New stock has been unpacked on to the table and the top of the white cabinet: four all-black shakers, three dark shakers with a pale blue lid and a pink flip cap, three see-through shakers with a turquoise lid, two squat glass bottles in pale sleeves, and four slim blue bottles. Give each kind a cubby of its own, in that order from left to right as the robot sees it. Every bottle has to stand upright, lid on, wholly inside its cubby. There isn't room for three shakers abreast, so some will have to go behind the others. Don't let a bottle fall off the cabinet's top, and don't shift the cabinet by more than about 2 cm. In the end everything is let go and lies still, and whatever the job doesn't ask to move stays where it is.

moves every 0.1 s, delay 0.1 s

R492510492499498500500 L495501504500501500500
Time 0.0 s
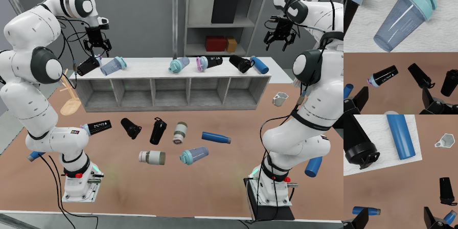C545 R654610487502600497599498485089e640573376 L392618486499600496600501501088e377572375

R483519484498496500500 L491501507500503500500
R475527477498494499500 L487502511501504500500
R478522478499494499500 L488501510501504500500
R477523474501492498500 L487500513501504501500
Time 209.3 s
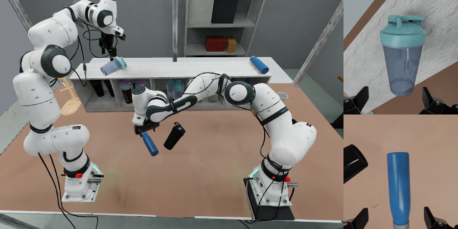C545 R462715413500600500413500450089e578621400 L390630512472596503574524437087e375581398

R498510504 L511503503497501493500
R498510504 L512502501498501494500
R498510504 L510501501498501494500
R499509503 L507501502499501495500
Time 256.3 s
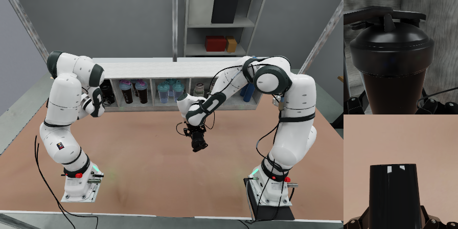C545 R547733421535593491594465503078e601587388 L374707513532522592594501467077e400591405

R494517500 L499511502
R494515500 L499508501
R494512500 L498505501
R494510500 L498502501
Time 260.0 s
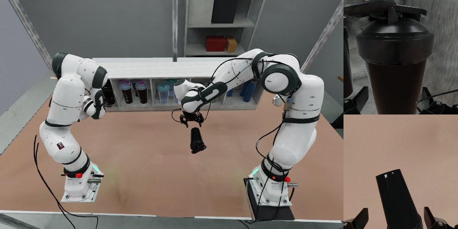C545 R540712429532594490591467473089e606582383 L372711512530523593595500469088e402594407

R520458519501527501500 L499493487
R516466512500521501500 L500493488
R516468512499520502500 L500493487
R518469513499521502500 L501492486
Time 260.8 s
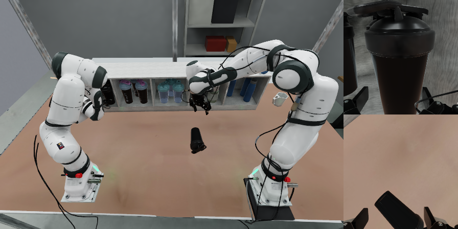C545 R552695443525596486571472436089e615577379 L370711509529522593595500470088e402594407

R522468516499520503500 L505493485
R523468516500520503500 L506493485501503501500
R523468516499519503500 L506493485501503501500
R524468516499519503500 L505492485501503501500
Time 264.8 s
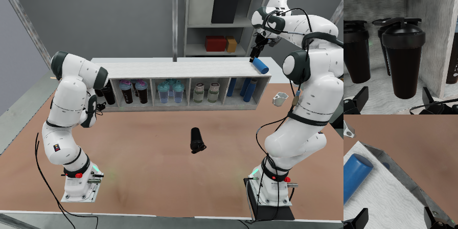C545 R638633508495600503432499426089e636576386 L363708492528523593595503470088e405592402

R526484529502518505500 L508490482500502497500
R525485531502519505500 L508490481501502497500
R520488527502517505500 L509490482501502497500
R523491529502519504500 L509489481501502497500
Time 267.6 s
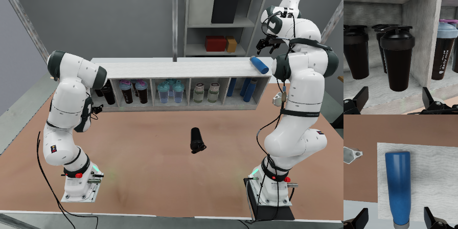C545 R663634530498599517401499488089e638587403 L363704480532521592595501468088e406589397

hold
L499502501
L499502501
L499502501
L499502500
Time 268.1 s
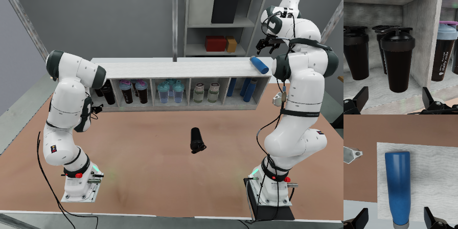C545 R663634530497599517401500488089e638587403 L363704480531521593595500468088e405588397

L499502501
hold
hold
hold
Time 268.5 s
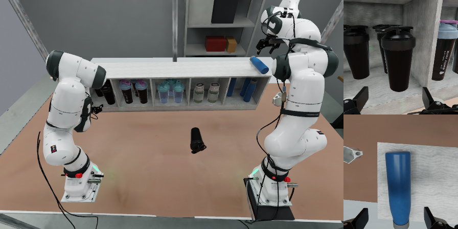C545 R663634530498599517401500487089e638587403 L362704480531522593595500468088e405588397

L505501501494505499500
L511502500487510497500
L523501501482512495500
L534500502479511494500
L546501501480509495500
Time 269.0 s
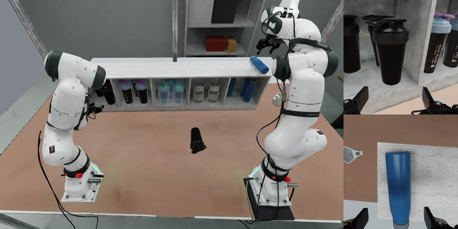C545 R663634530498599517401500487089e638587403 L366706479540533586591494459088e407587393

L552501500481508496500
L553502498483506496500
L551501497484505497500e521497460
L548500496485504497500e519499461
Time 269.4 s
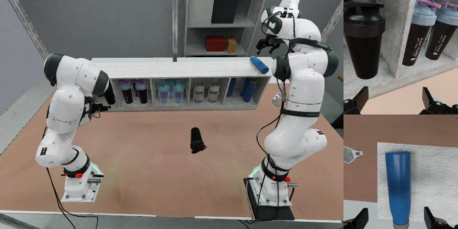C545 R663634530498599517401500487089e638587403 L381707477549547574587483454088e414585381

L548499497486503498500
L536497500490501498500
L537497499491501499500
L538497498490501499500
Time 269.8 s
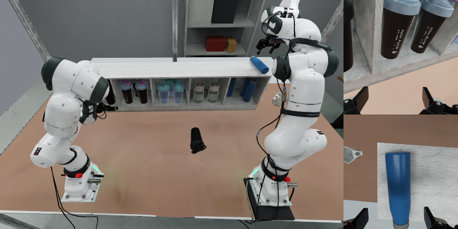C545 R663634530497599517401499487089e638586403 L395709474552556565585475453088e417584371

L543497498489501499500
L535495500491501500500
L537495500492500500500
L538495498491500501500
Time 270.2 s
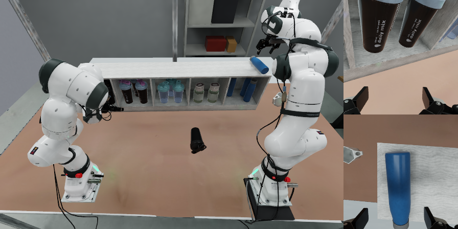C545 R663634530497599517401499487089e638586403 L406710471554562557584470454088e419584364

L543496497490500501500
L536495499493500501500
L538495498493499501500
L540496496492499502500
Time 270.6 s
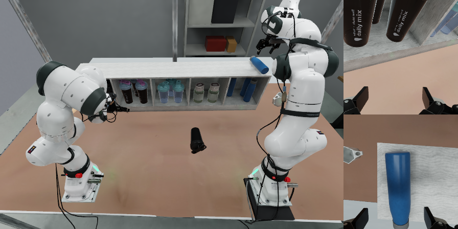C545 R663634530497599517401499487089e638586403 L417711468554567551583466456088e420584357

L545497494491499502500
L538497497493500502500e509507480
L540497496493499502500e508507481
L541498495492499502500
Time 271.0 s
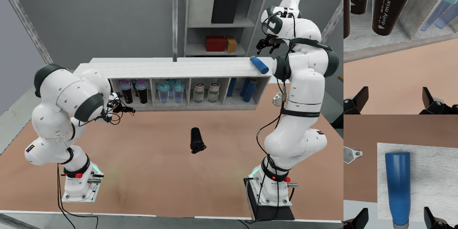C545 R663634530497599517401499487089e638586403 L428711464554571545583463459088e420584352

L547498492491499502500
L540497494493499501500
L542497493493498501500
L544498491493498501500
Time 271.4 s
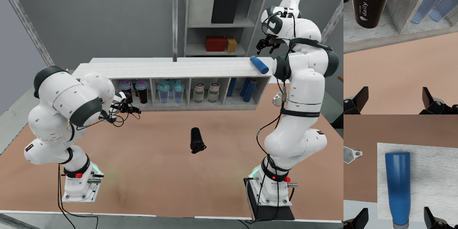C545 R663634530497599517401499487089e638586403 L439712461552576539584462461088e420584348

L549499489491498501500
L542499491493498500500
L543498490493498500500
L544499488492498500500
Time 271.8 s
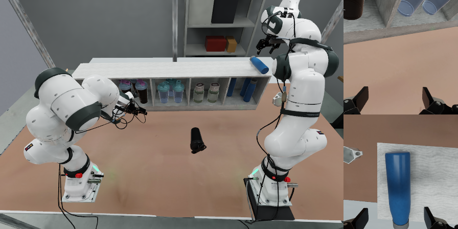C545 R663634530497599517401499487089e638586403 L450712457551580533585461464088e421585346

L549499485491498501500
L542499487493498500500
L544499486493497500500
L544500483492497500500
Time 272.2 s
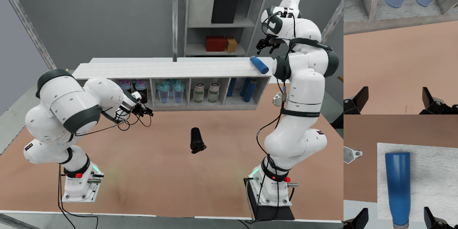C545 R663634530497599517401499487089e638586403 L461712454549583528586461466088e421586344

L549500481491497501500
L541500484492497500500
L542500484492497500500
L542501482492497501500
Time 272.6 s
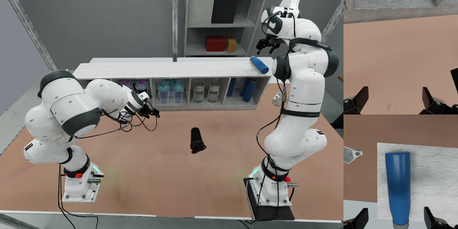C545 R663634530497599517401499487089e638586403 L472712449548585523586459470088e422587343

L546502480491497502500
L538503483493497502500
L539504483493496502500
L539506483493496503500e513511496
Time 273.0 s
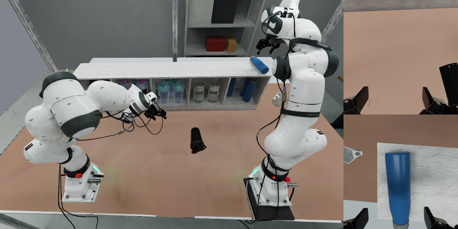C545 R663634530497599517401499487089e638586403 L484711444547586517587458473088e423587342

L543508481492496504500e516514495
L535509485493496503500
L535510485493496503500
L536512484493495504500
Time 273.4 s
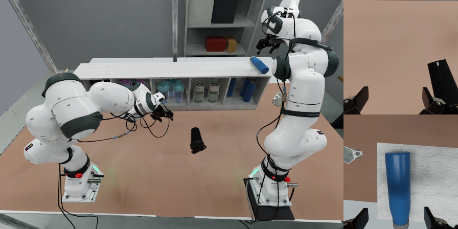C545 R663634530497599517401499487089e638586403 L496710439547588513587457476088e424588342

L541514481492495506500
L533516484493496506500
L534519484493495507500
L534521484493495507500
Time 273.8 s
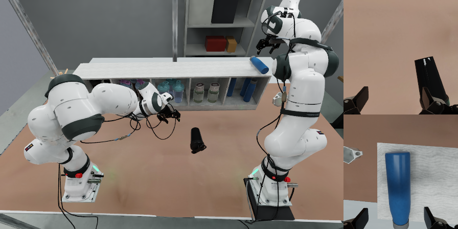C545 R663634530497599517401499487089e638586403 L507708434546588509588456480088e425590342

L539522481492494508500e530531492
L531523485493495508500
L533524484493494508500
L533525484493494508500
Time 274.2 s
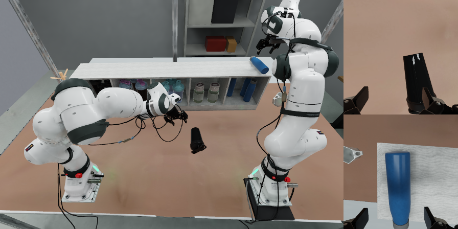C545 R663634530497599517401499487089e638586403 L518707429544590505589457484088e429593341

L534526483493493508500
L531527483494494508500
L525530486494492509500
L520533488495492509500
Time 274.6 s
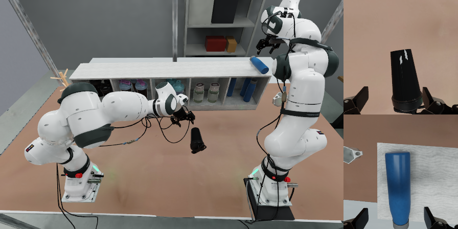C545 R663634530497599517401499487089e638586403 L529706425543590503590457490088e433597340

L515533490495491509500
L511533491496492509500
L508533491496493508500
L506533491496493508500e517524498
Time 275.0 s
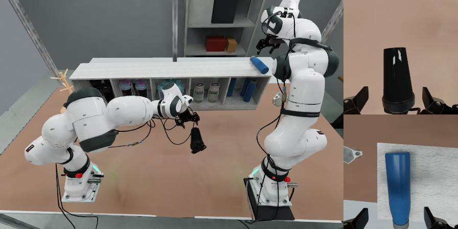C545 R663634530497599517401499487089e638586403 L535707423541591503591459495088e436601339

L505533491496494508500
L505532491496494508500
L505531492496494508500
L502531492496494507500
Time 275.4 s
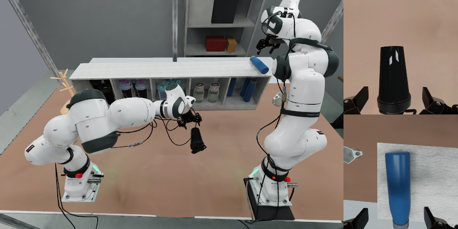C545 R663634530497599517401499487089e638586403 L538708422540592504592460499088e437603339

L499532492497495507500
L496533493497496507500
L495532493497497507500
L495532493497497507500
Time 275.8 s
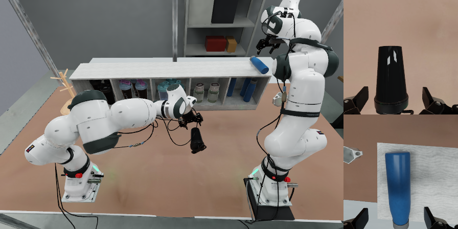C545 R663634530497599517401499487089e638586403 L539708422540592504592460500088e438604339

L495531493497497507500
L496528495498497506500
L496522498499497505500
L497514501500498503500
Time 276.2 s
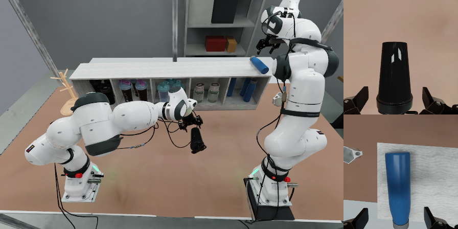C545 R663634530497599517401499487089e638586403 L538713420536593503593464503088e440606338

L498506501
hold
L500496499
L500495499
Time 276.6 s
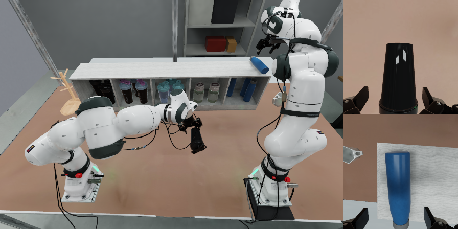C545 R663634530497599517401499487089e638586403 L538717421533594504594467504088e442609338

L499496498
L499496498
L499496497
L499497497
L499497497
L499497497
L499498497
L498499497
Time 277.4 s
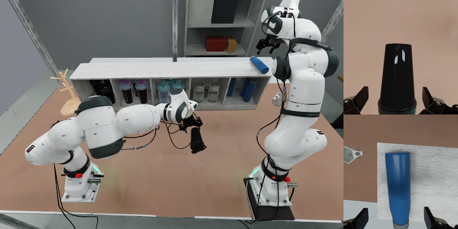C545 R663634530497599517401499487089e638586403 L538716421534594504594466504088e441609338

L498500498
L497501498
L497502499
L497502499
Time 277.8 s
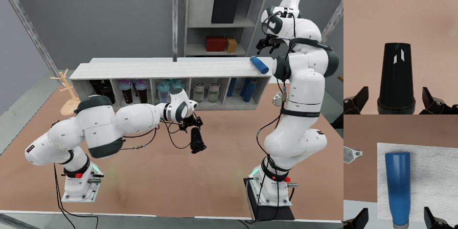C545 R663634530497599517401499487089e638586403 L538715421534594503594466504088e441609338

L498501498
hold
hold
hold
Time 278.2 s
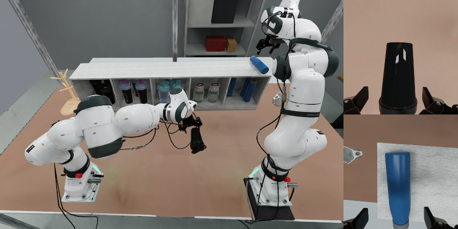C545 R663634530497599517401499487089e638586403 L537716420534594503594466505088e441608338

hold
L501500502
L501500502
R499514504500499500490 L506513504
R498529507500499500490 L511527506
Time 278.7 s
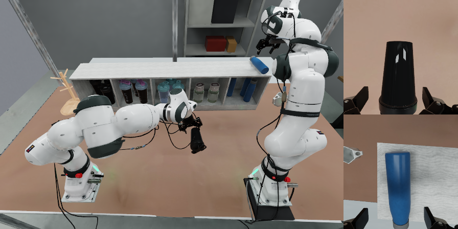C545 R663634530497599517401499487089e638587403 L537716420534594503594466505088e441608338

R498529506500499500490 L512527507501501500500
R498535506 L516533510
R498534504 L519535513
R497532504 L521536515
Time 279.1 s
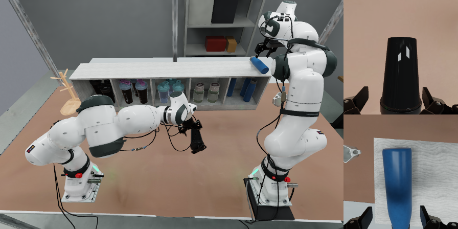C545 R663642532498599517401500488079e637587404 L538721418534594500594466504088e442610339

R497523501e491502503 L519531515503500500500
R498520501e490503503 L518529514503500500500
R498517501 L517527513503500500500
R498516502 L516525512503500500500
